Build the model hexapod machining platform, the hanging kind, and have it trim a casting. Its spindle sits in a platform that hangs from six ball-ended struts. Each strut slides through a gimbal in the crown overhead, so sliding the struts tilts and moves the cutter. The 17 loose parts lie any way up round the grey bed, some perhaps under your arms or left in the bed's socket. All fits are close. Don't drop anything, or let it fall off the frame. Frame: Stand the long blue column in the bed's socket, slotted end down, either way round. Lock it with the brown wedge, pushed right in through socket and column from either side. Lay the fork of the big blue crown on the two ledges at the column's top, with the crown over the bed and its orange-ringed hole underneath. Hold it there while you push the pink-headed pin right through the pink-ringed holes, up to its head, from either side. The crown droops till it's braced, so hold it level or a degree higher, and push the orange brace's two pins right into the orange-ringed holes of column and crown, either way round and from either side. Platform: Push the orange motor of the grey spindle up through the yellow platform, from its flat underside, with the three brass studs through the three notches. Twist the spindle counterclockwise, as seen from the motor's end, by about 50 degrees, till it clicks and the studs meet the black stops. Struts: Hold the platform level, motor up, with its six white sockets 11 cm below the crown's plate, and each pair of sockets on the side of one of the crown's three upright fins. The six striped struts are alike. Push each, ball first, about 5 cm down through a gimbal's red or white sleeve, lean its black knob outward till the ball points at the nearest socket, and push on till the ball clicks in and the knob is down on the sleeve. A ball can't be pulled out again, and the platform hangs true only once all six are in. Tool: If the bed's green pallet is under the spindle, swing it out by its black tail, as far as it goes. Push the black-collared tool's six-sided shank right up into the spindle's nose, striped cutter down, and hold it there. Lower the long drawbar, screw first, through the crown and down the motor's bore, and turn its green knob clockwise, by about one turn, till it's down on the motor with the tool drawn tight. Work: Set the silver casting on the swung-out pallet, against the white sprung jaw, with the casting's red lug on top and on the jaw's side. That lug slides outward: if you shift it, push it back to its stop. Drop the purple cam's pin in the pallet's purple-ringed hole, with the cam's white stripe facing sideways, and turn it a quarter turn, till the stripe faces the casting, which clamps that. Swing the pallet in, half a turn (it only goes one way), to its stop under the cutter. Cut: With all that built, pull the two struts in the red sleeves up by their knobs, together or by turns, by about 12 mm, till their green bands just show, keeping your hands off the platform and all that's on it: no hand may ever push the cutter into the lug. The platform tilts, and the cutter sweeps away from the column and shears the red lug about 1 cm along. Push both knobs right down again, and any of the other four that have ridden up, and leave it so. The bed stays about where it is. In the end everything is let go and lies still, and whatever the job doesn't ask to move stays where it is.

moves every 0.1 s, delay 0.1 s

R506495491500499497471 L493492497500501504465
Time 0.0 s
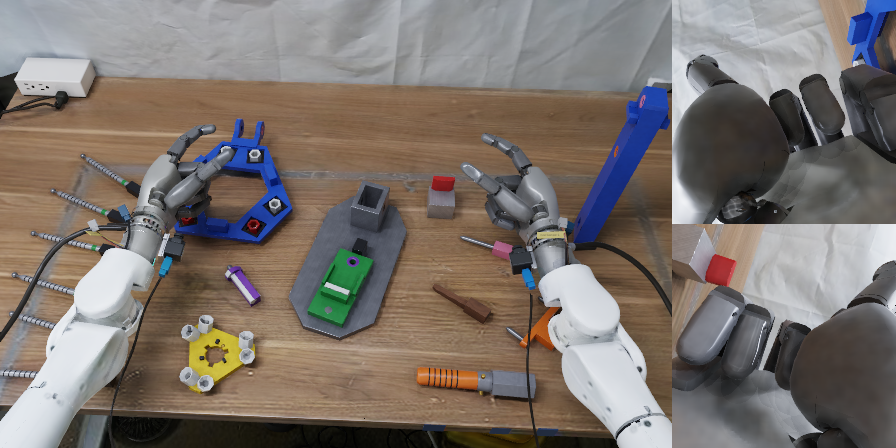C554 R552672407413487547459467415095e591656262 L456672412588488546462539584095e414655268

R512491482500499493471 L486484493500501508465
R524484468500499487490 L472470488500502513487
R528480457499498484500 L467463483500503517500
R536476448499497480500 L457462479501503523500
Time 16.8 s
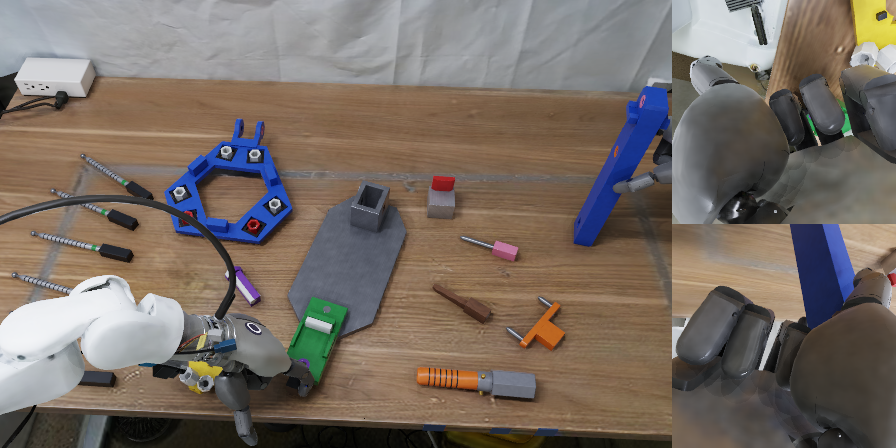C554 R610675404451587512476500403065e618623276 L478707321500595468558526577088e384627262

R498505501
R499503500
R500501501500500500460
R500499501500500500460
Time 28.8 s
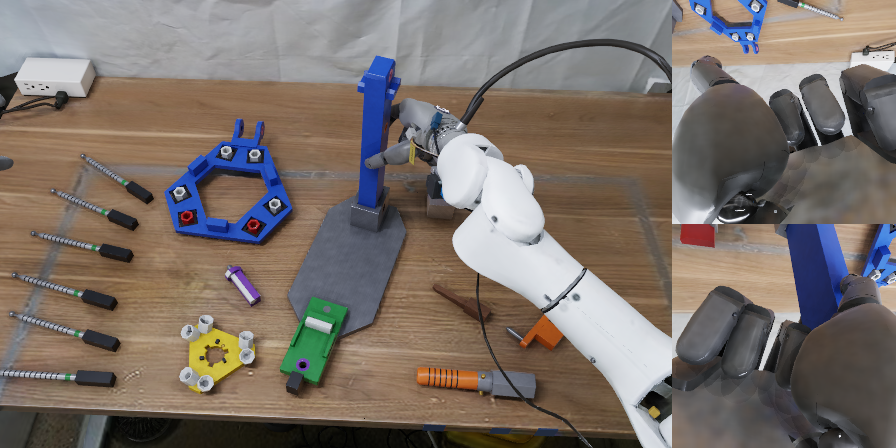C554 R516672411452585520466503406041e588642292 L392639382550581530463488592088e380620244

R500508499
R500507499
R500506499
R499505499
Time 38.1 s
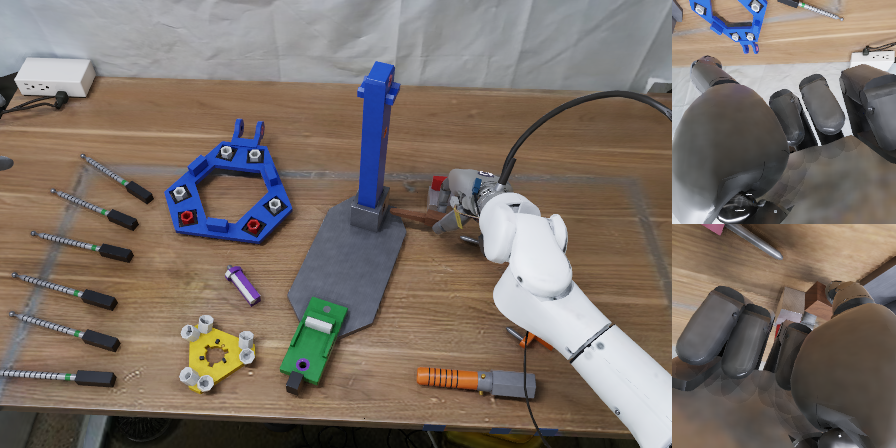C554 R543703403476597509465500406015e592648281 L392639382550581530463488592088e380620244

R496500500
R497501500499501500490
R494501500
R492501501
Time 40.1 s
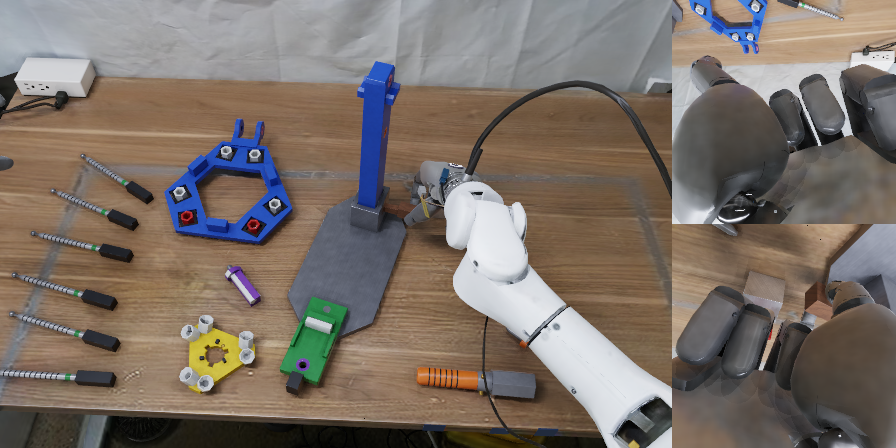C554 R532703407475596508464499407015e583648287 L392639382550581530463488592088e380620244

R489500502
R489500502
R489499502
R490499502
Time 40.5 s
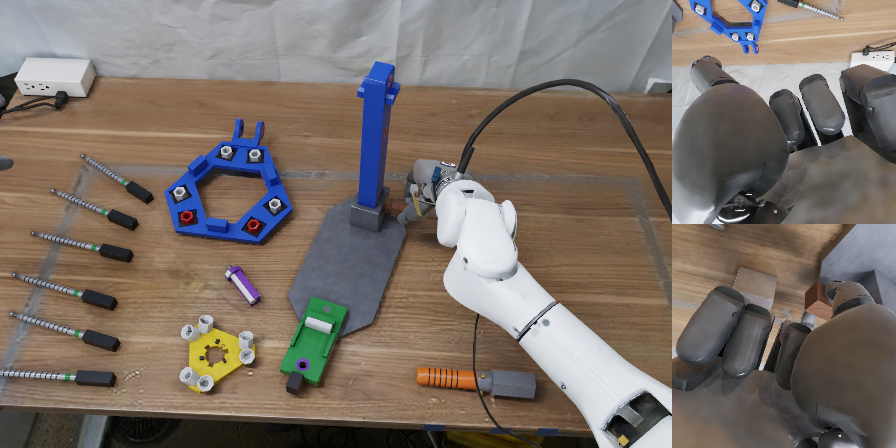C554 R529704407475596508464499407015e581648288 L392639382550581530463488592088e380620244

R489499502
R489499502
R489499502
R490498502
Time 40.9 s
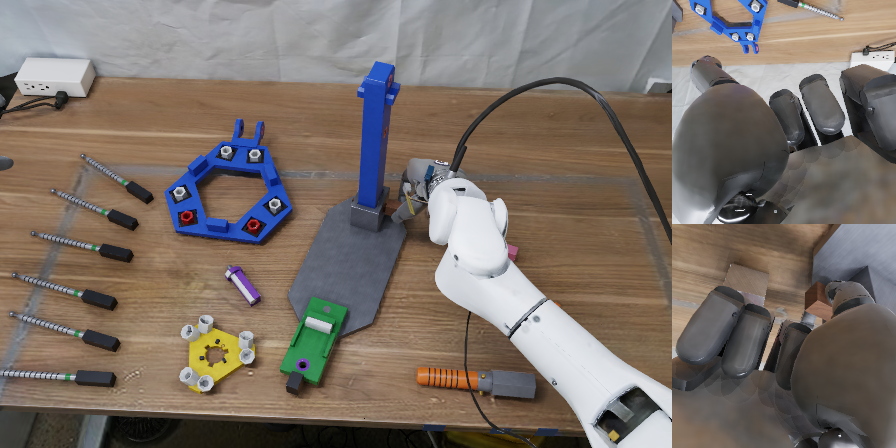C554 R527704408475596508464498407015e579648289 L392639382550581530463488592088e380620244

R491498501
R492498501
R492498500
R493498500
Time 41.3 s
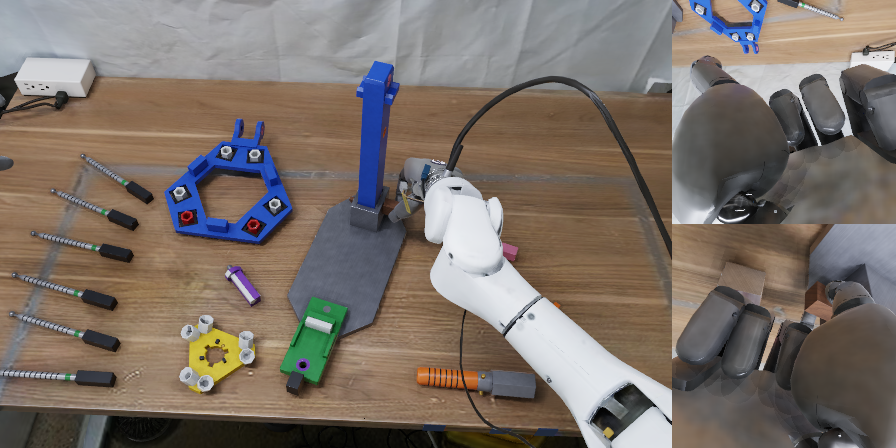C554 R526704409475597508464498407015e578648290 L392639382550581530463488592088e380620244

R494498500
R494498500
R494498500
R494498500
R494498500
R494498500
R494498500501499501520
R494498500501499501520
R494498500501499501515
R500501498
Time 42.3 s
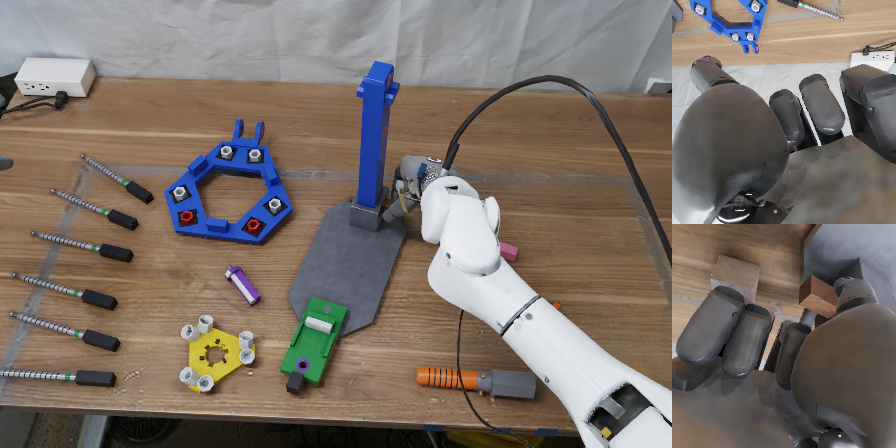C554 R524703409474596509465499406029e577648290 L392639382550581530463488592089e380620244

R501502499
R501502499
R502502500
R504491499 L508508503500502501460
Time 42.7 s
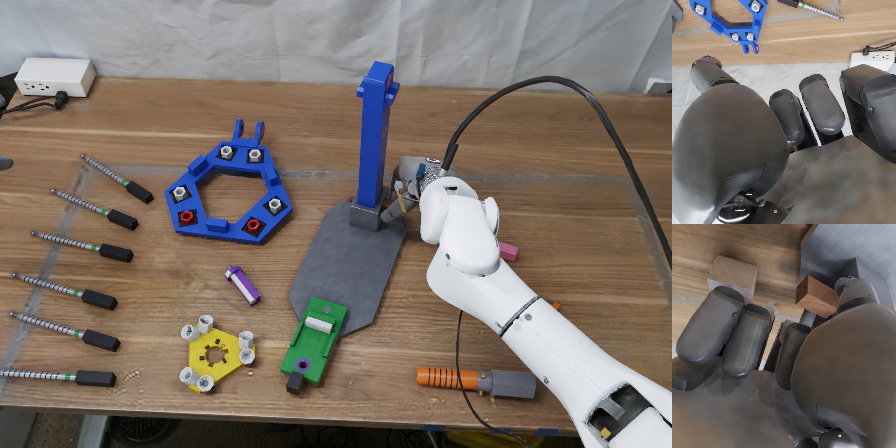C554 R524703409474596509465499406030e578648290 L392639382550581530463488592089e380620244

R507481498 L515515505500503502460
R521474496501501501500 L527527509499507505470
R535473493502502501500 L536533513498509507489
R553486488502503503509 L543541515498511508500
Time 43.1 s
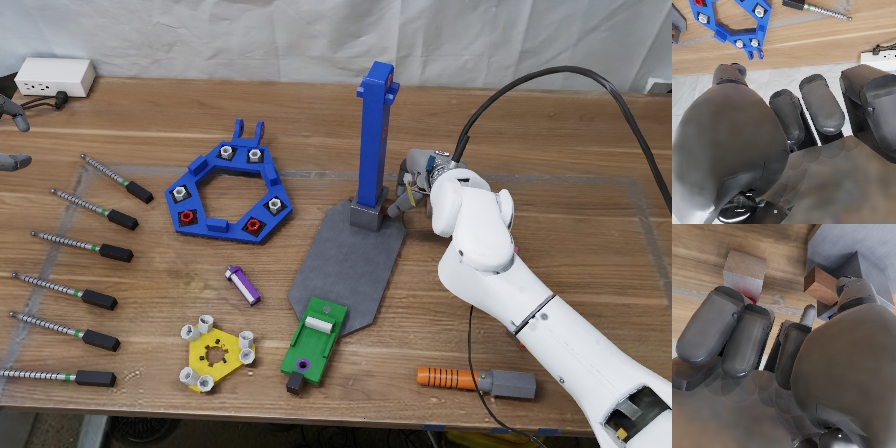C554 R530694407473596510464500407030e585647286 L401647386547584527471486595035e380619249

R561499483502503504509 L546546516498512508500
R568506481502504504505 L548549516497512508500
R568506480501504504500 L549547517497512509500e511518536
R567505480501504504500 L550545518498513509500e516526538
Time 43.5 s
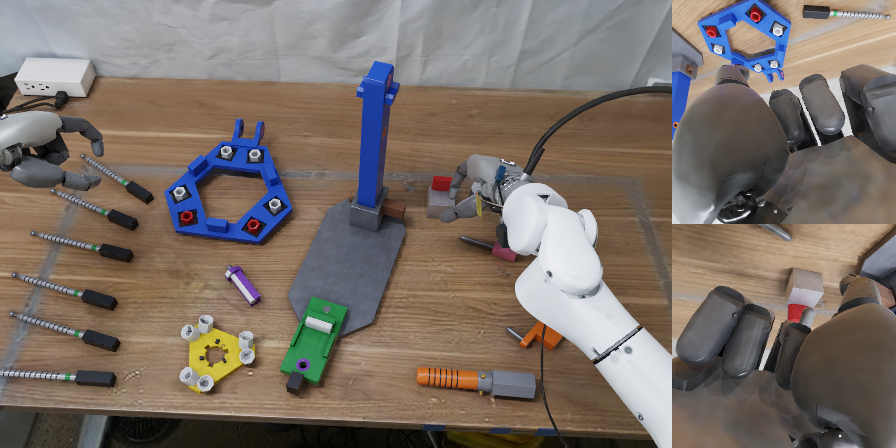C554 R550694401467594514461500408038e597647275 L416663391540590519486486598035e381619258

R567504481502504503500 L553541520499513507500
R557508483502504503500 L551540520499512507500
R548511485501503502500 L551540519498512507500
R526518491 L542536516498510506500
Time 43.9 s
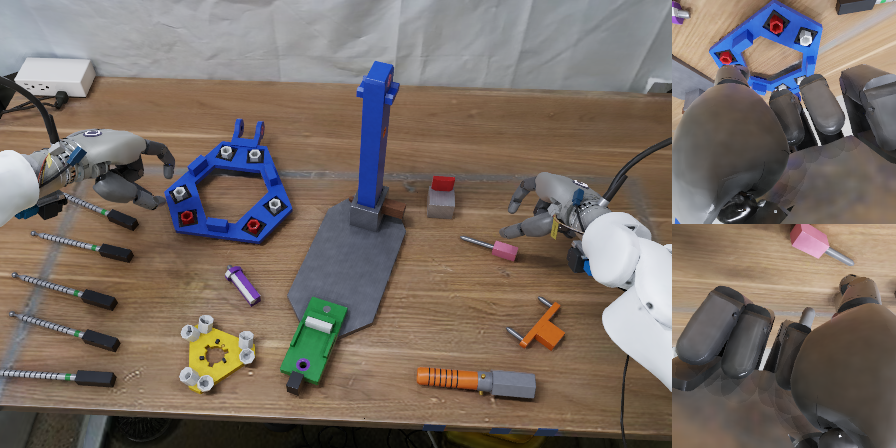C554 R572695395463591518457500410038e607646262 L436681398531595511505487599035e388629272

R511521497 L533531514499507504500
R498517500 L518526508499504502500
R495512500 L511523503
R497505501 L503516502
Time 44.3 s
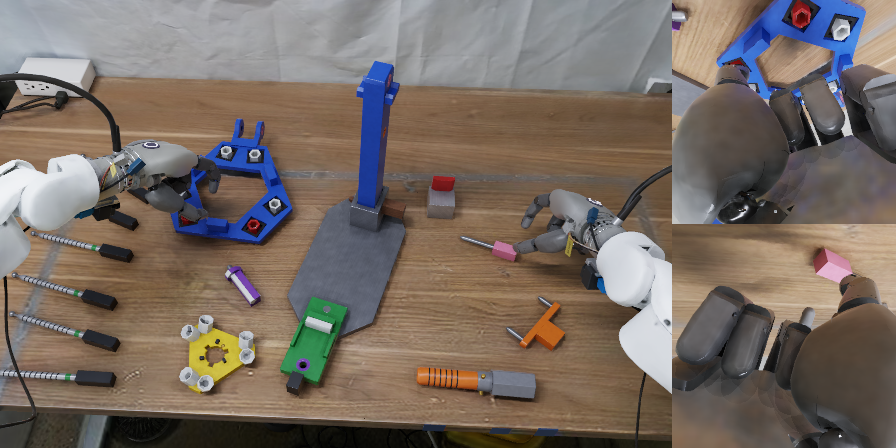C554 R576702393463591518456500410038e607646259 L447694402527596507514489598035e396634282

R498501501 L502511501
L501505501
L500503500
hold
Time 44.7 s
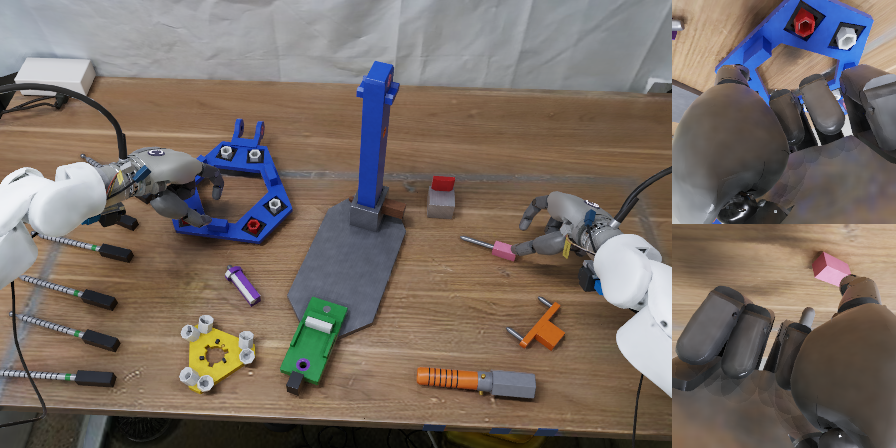C554 R576702393463591518456500410038e607646259 L448697402527596507514489598035e398635283

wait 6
R498510501
R496520502
R494526500
R494524501
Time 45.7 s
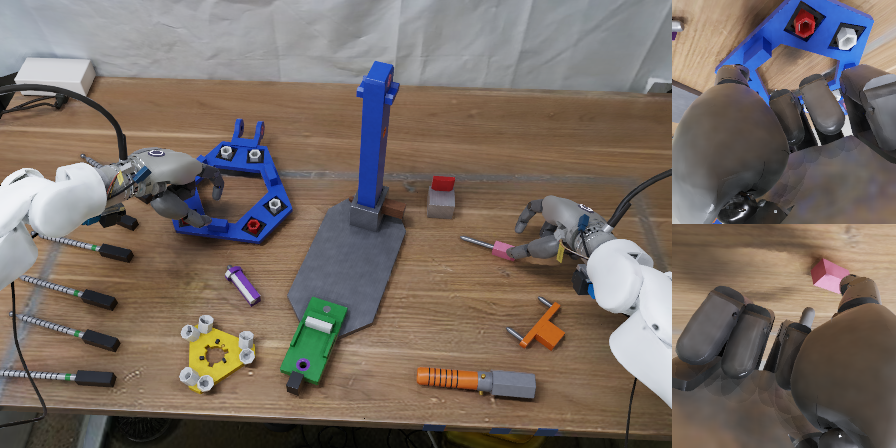C554 R575708394463591518456500410038e605648260 L448697402527596507514489598035e398635283

R495516501
R497510501
R499504501
R500502501
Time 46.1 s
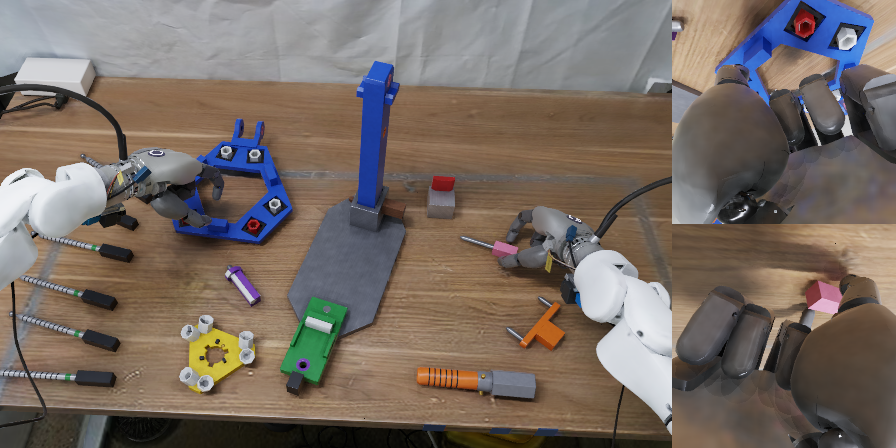C554 R573713394463591518456500410038e603649261 L448697402527596507514489598035e398635283

R500501500500500500461
R500501500500500500461
R500501500500500500487
R500501500500500500487
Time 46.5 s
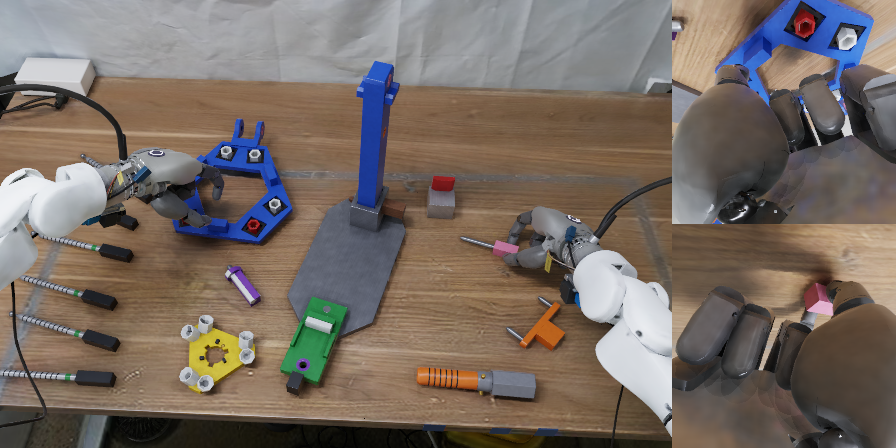C554 R573713394463591518456500410016e603649261 L448697402527596507514489598035e398635284

R500500499500500500487
R500500499
R501500500
R501501500
hold
L502511500
L503522500
L504527499
L503524500
L502515501
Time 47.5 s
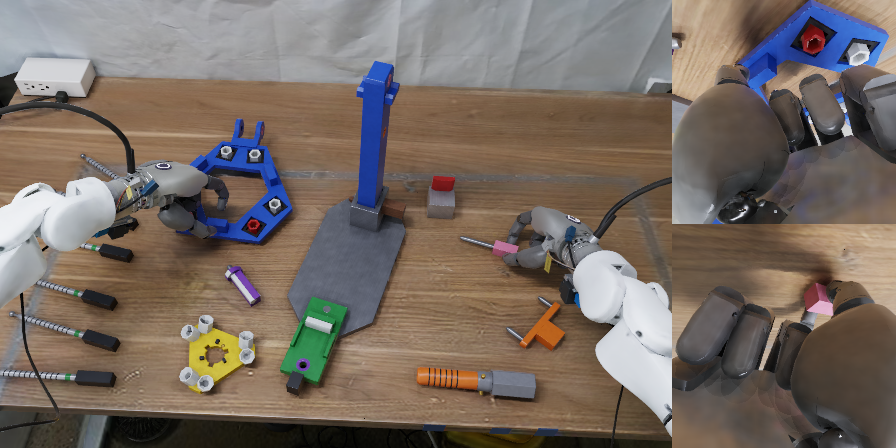C554 R573713394463591518457500410016e603649261 L449705402527596507515489598035e400637285

L502510501
L501504502
hold
L499499501499500500465
